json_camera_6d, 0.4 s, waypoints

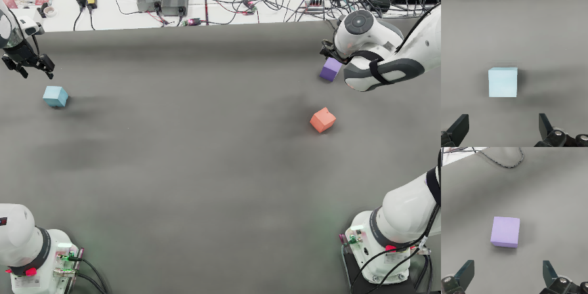R 443 -319 1129, 24 2 97, 89 39 -23, 85. L -653 -252 1092, -2 47 88, 100 3 1, 85. Camera 1033, 0 -45 -89
{"right": {"position": [0.443, -0.319, 1.129], "rotation": [0.386, -0.919, -0.078, 0.890, 0.393, -0.229], "gripper": 0.085}, "left": {"position": [-0.653, -0.252, 1.092], "rotation": [0.020, -0.881, 0.472, 1.000, 0.028, 0.010], "gripper": 0.085}}

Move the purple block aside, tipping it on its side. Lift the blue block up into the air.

{"right": {"position": [0.446, -0.321, 1.223], "rotation": [0.425, -0.884, -0.193, 0.854, 0.462, -0.238], "gripper": 0.085}, "left": {"position": [-0.668, -0.231, 1.173], "rotation": [0.046, -0.894, 0.447, 0.999, 0.038, -0.025], "gripper": 0.085}}
